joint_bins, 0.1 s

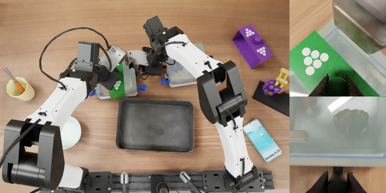R joints 28 136 107 -51 -26 -65, 399 46 44, -8 46 -89, 99 10 -4, 18. L joints -11 94 54 -18 16 26, 376 141 103, 45 -36 -82, -64 -77 -1, 22. Camera 28 34 902, 30 0 -95, -2 -100 -1

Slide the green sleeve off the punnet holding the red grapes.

128 128 128 128 128 128 12 134 127 126 126 132 133 28
